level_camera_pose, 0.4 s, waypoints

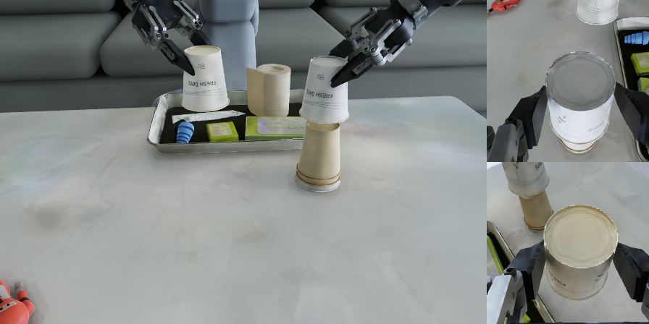R -63 189 604, 64 64 -42, -55 0 -84, 56. L 125 199 582, -76 65 -10, -13 0 99, 56. Camera 383, 0 51 86, 100 1 0
R484547401564564458445500416056 L531550395424565490487500599056

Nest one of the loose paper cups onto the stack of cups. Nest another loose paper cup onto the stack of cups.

R491547400564564458445500416055 L531557395424564490487500599054
